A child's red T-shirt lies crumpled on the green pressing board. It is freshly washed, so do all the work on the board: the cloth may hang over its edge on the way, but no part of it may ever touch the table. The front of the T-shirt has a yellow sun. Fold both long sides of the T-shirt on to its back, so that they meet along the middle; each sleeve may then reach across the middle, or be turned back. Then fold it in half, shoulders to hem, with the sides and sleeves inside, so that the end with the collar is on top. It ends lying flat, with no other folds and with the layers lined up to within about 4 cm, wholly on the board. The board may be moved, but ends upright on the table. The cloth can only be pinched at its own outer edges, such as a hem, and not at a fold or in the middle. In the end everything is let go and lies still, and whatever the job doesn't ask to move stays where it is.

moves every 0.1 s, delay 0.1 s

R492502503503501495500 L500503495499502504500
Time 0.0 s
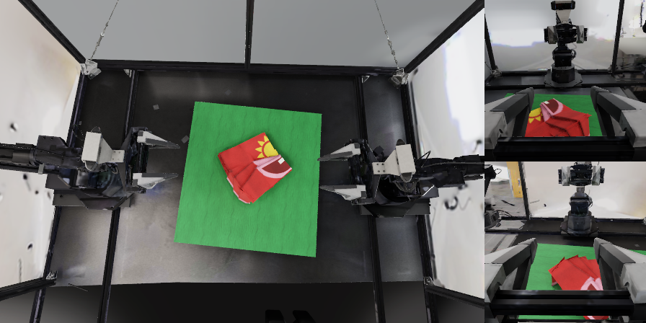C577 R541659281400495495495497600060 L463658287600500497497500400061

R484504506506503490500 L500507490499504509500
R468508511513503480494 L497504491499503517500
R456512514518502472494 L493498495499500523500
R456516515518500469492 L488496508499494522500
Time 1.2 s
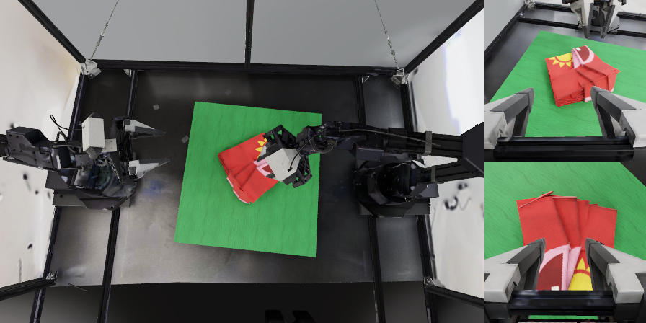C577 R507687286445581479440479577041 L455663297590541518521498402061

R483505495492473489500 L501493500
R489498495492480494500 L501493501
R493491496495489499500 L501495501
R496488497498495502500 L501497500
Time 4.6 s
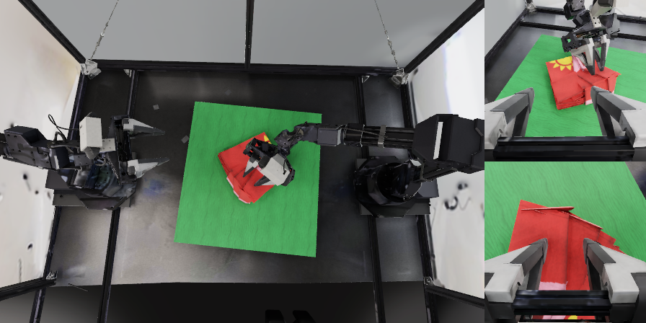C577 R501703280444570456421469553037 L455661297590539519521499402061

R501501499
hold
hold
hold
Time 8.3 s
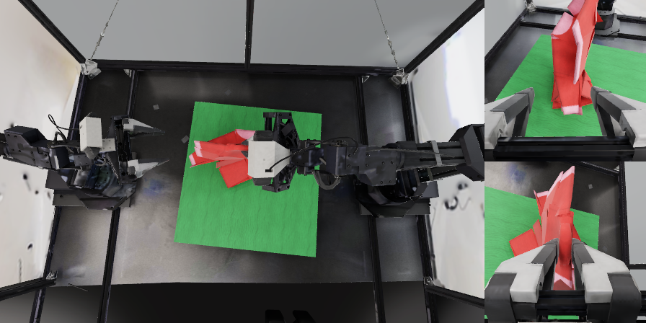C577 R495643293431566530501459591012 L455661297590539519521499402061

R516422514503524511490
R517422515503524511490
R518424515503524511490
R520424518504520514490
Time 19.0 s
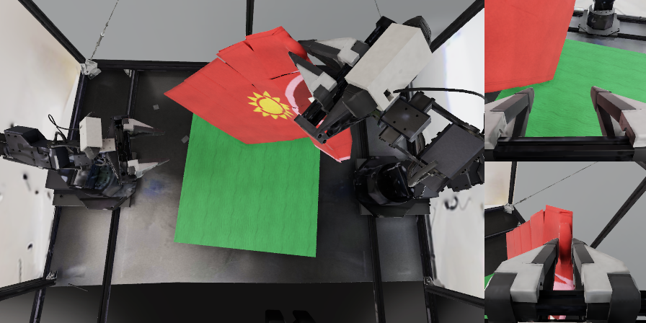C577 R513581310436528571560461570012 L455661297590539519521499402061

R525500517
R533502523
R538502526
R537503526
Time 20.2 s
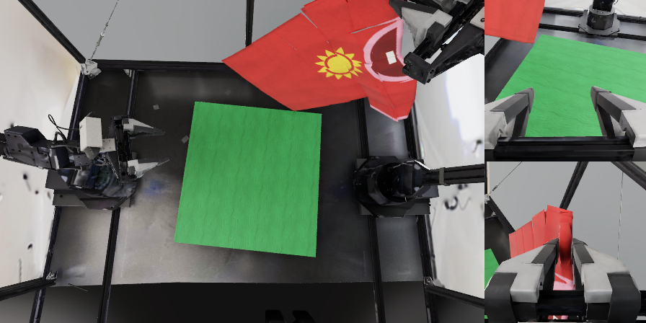C577 R551581333436526572561461569012 L455661297590539519521499402061

R519512518
R509518513
R494520500497498500490
R485519494498498499490
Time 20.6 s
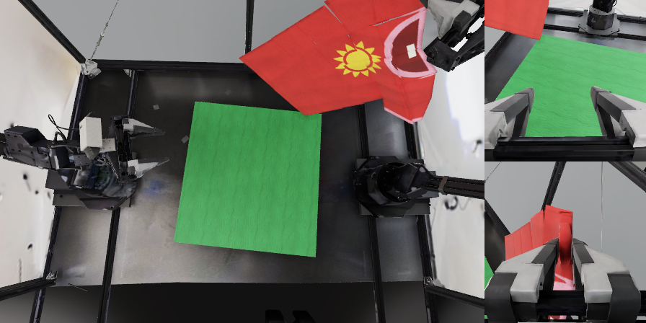C577 R561584338437526573562461568012 L455661297590539519521499402061

R478515486498498499490
R475512482
R475511481499499497490
R475510481500499497490
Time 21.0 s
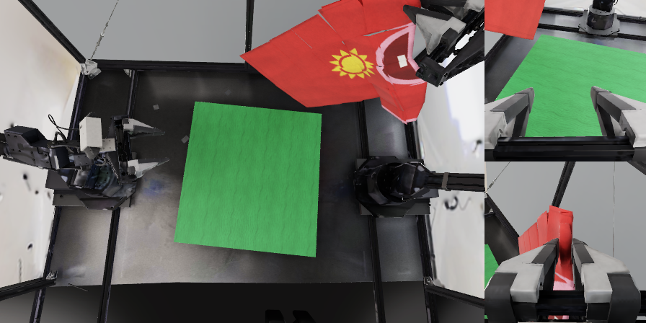C577 R557586332435526572562464569012 L455661297590539519521499402061

R478510485500500496490
R480510488500500496490
R485508494500501497490
R488507498
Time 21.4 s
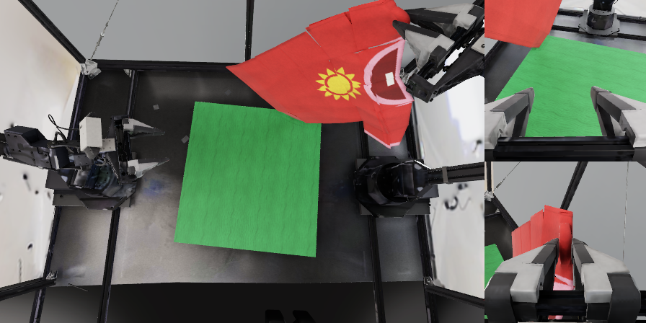C577 R553587327434526571561463570012 L455661297590539519521499402061

R489507500500500497490
R489508500499500497490
R489508500499500497490
R490507500499500497490
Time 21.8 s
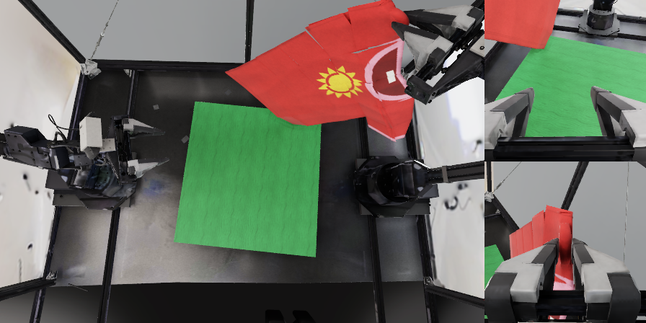C577 R553587327435526571561463570012 L455661297590539519521499402061

R492505500
R496503500
hold
hold
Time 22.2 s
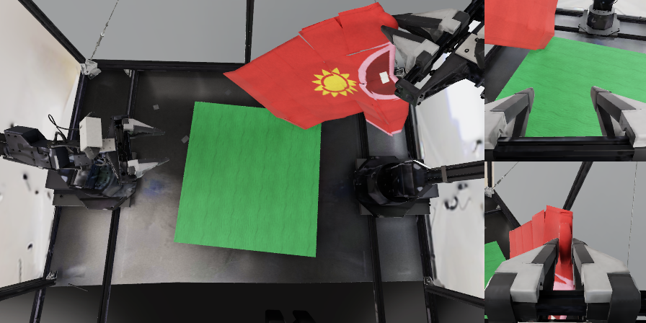C577 R550589327435528571560462570012 L455661297590539519521499402061

hold
hold
hold
hold
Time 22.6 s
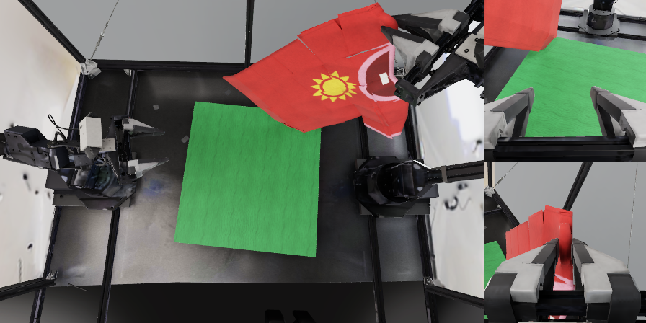C577 R550589327435528571560462570012 L455661297590539519521499402061

hold
hold
hold
hold
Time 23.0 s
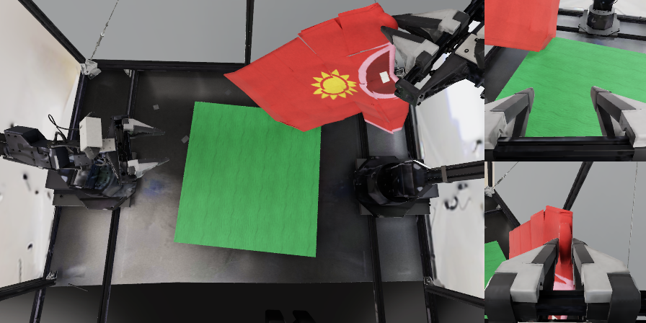C577 R550589327435528571560462570012 L455661297590539519521499402061

hold
hold
hold
hold
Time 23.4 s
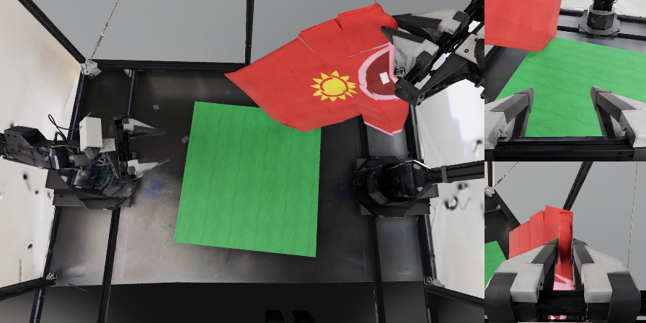C577 R550589327435528571560462570012 L455661297590539519521499402061

hold
hold
hold
hold
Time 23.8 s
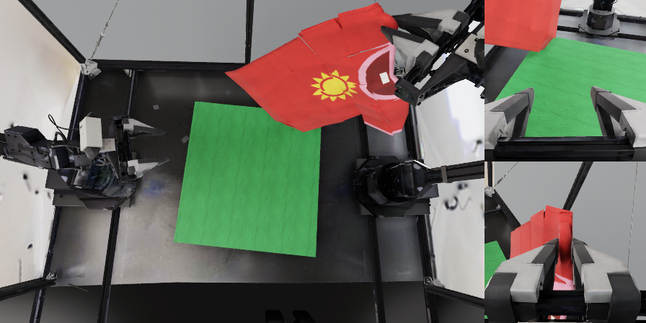C577 R550589327435528571560462570012 L455661297590539519521499402061

hold
hold
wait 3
R495502495
R489507489501500499490
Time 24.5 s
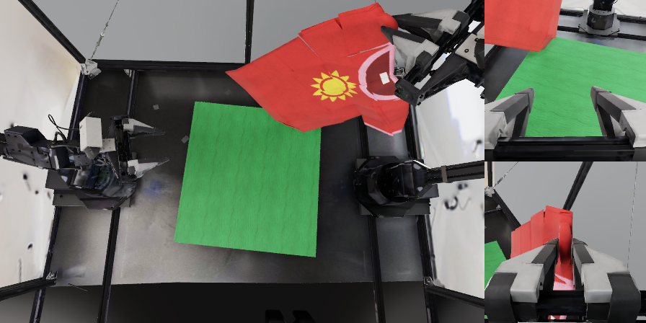C577 R550589327436528571561463570012 L455661297590539519521499402061

R477519477501499497490
R466531468502498494490
R461542463502497492490
R461547463503498491490
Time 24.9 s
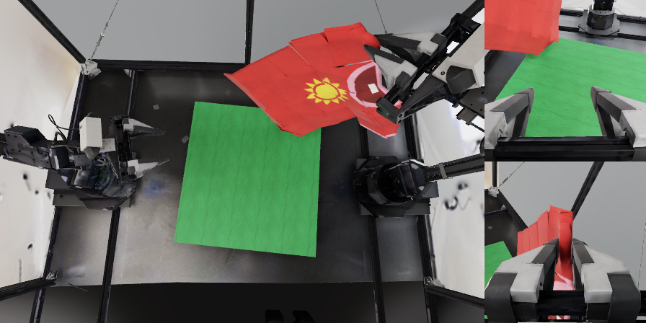C577 R543595320436529571560462570012 L455661297590539519521499402061

R463551464503498491490
R465551465504498491490
R466552465504498491490
R466553465504498491490
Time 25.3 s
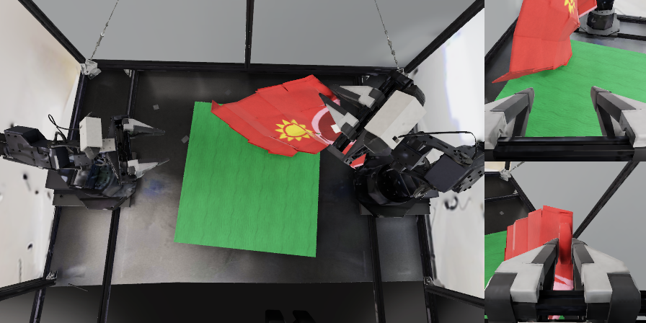C577 R527614306437534570554455571012 L455661297590539519521499402061

R465551464503498491490
R465548463503498492490
R465547462503498491490
R465545462504498491490
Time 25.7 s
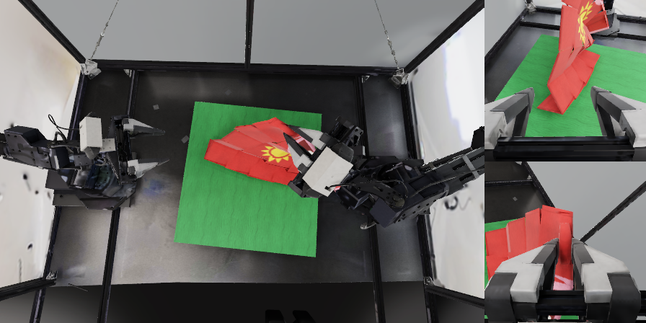C577 R515629295439538570549449571012 L455661297590539519521499402061

R465544462503498492490
R465540462503498493490
R465538461502497494490
R466537461502498494490
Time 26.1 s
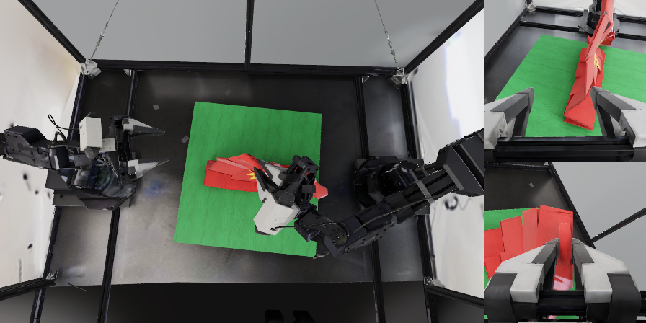C577 R501647282442542570541441570012 L455661297590539519521499402061

R466538460501498494490
R466537460501498494490
R467537462501498494490
R469538464502498494490
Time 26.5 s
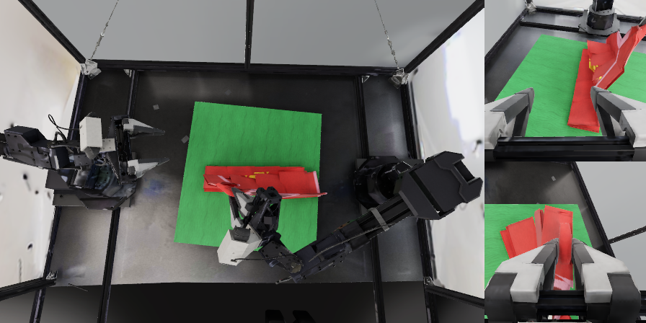C577 R487663269444546569534436569012 L455661297590539519521499402061

R471540465502498494490
R472542466501498494490
R473542467501498494490
R473542467501497494490
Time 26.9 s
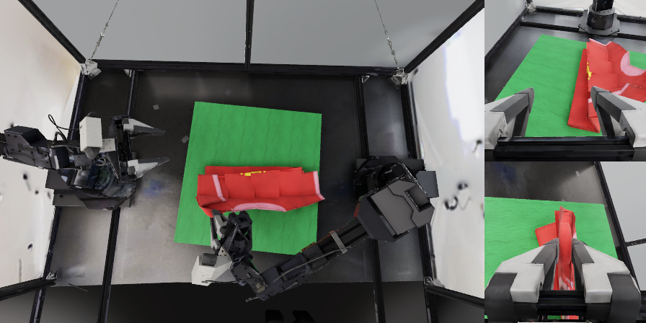C577 R474684257448550570525431568012 L455661297590539519521499402061

R475542469501498495490
R477542469500498496490
R482542474500498497490
R485541477
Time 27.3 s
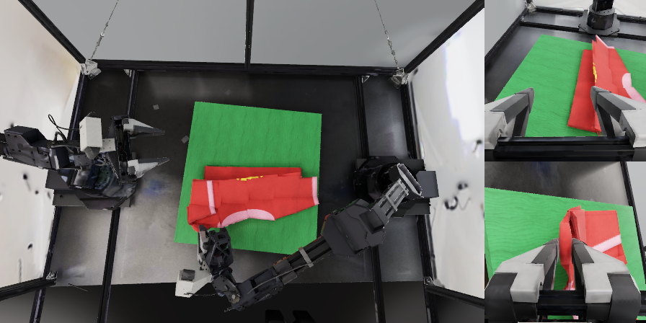C577 R464705248451553570518428567012 L455661297590539519521499402061

R490529482500499500490
R493515486
R498505489
R502502493
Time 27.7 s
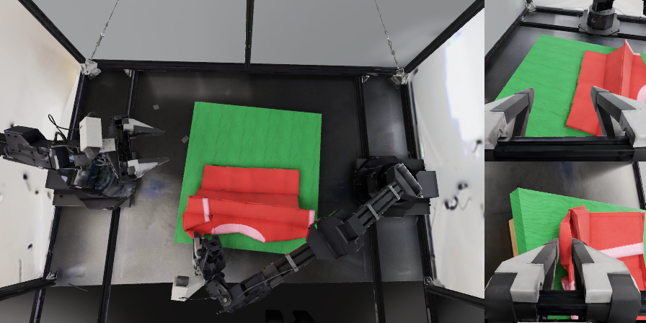C577 R460714245450551571518426565012 L455661297590539519521499402061

R504498493497500499490
R504497493497500499490
R504497493497500499490
R503496494497499500490
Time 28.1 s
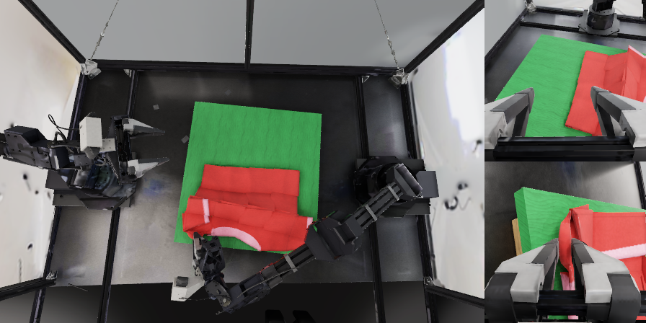C577 R460715245451551571518426565012 L455661297590539519521499402061

R503496495
R502496496
R502495498
R502494498
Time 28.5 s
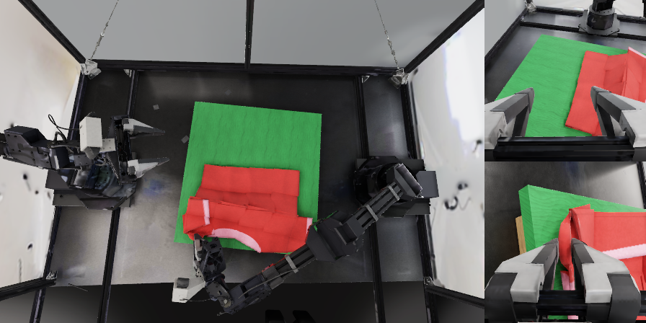C577 R461715244450552570516427566012 L455661297590539519521499402061

R501496499
R500495499
R500497499
R500496499
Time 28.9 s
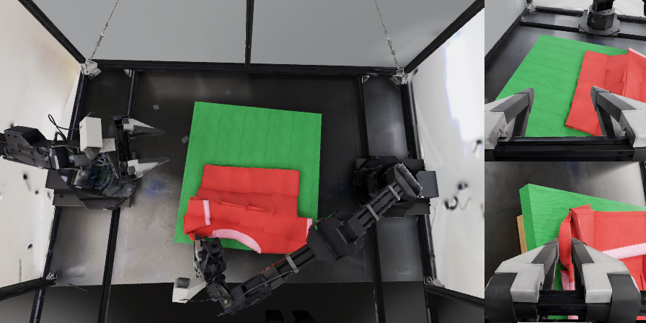C577 R461715244450553569517428567012 L455661297590539519521499402061

R500497500
R499496500
R499498501
R500498500
R499498501
R499497501
R500497500
hold
R500498501
R500498501
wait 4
R501494502
R503489505
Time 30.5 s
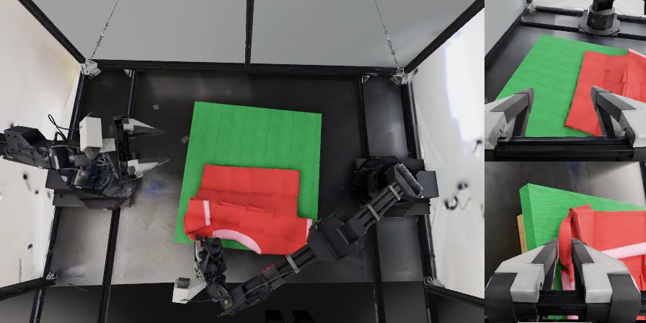C577 R461715243450553569517428568012 L455661297590539519521499402061

R506476510
R509465514
R512452521498501501490
R513444528496502502490
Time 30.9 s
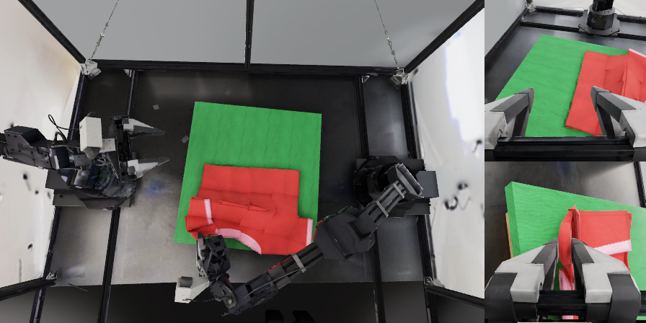C577 R465705246450554568516429568012 L455661297590539519521499402061

R513441536493503503490
R513441540491504503490
R514440542489505504490
R514441542489505504490
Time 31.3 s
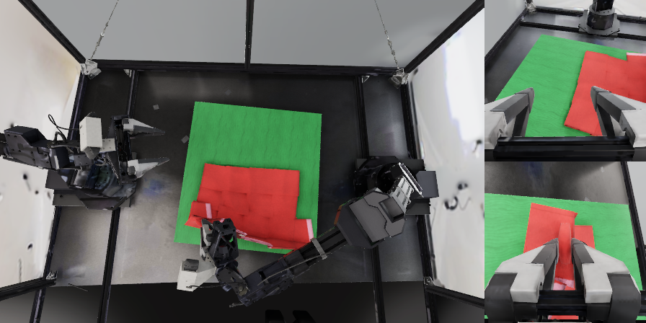C577 R470686255450558564521436574012 L455661297590539519521499402061

R514442541488504504490
R514443540488504504490
R515444540490504504490
R517445539491504504490
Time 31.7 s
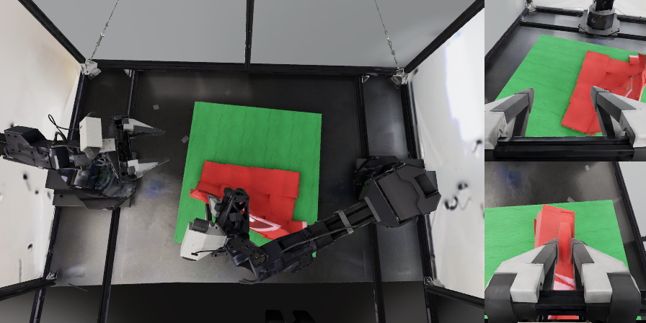C577 R477663271449565557529450582012 L455661297590539519521499402061

R520443538494505505490
R523442536496505506490
R527442534499505506490
R529443533501505506490
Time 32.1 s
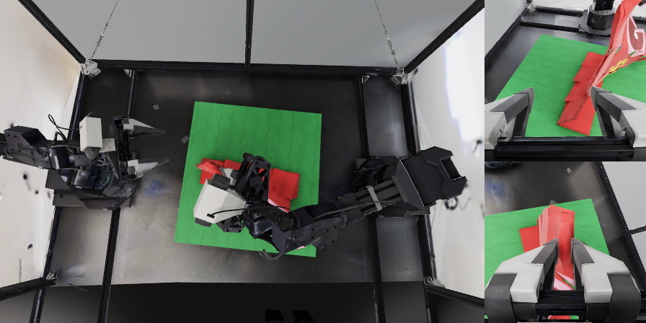C577 R486643282448565556537458583012 L455661297590539519521499402061

R530443534503506506490
R530443535503507507490
R529445535503507506490
R530445534503507506490
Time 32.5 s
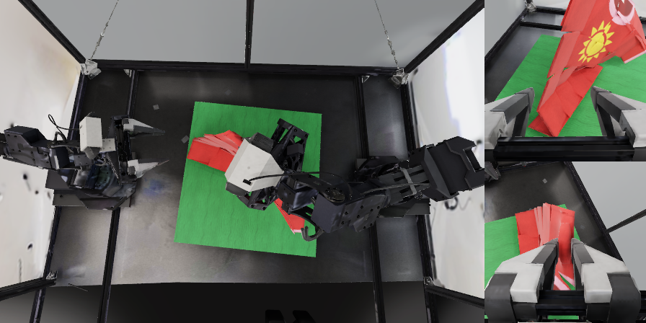C577 R497625292447560560545459580012 L455661297590539519521499402061

R529445534504506507490
R530447535504505507490
R530448535505504508490
R530448535506503509490
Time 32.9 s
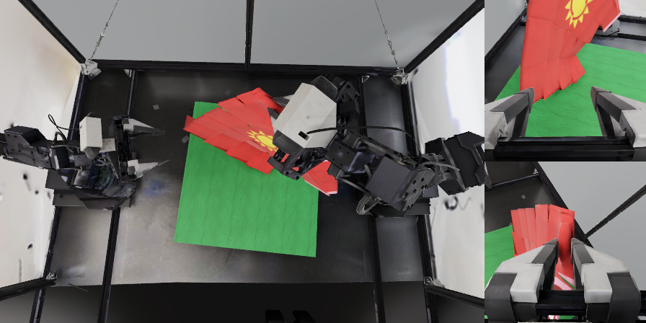C577 R509604303445553565553461576012 L455661297590539519521499402061

R531452534507502509490
R530457533507502508490
R529468531506501506490
R529477531505501505490
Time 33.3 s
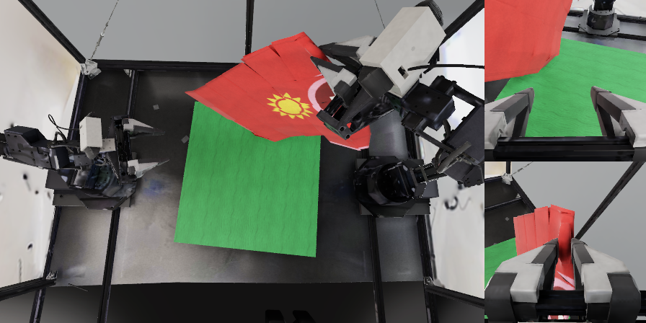C577 R524586314441541569559463572012 L455661297590539519521499402061

R527491528504500501490
R525501526503500498490
R521508525502500496490
R521510526502500496490
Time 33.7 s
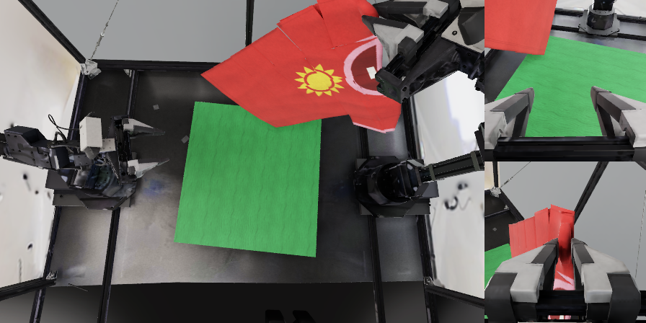C577 R540579323439536571562466570012 L455661297590539519521499402061

R521511526502500495490
R520511527501499495490
R515511525501500495490
R510510524500500496490
